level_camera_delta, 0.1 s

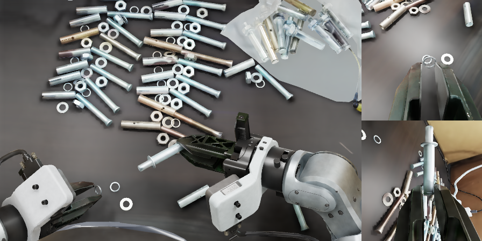R 8 669 184, -88 35 33, -13 -83 54, 10. L -115 717 135, 70 56 44, 53 0 -85, 12. Camera 759, 0 95 31, 100 0 0

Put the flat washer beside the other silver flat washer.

R500500500500500500490 L494512497496500506493
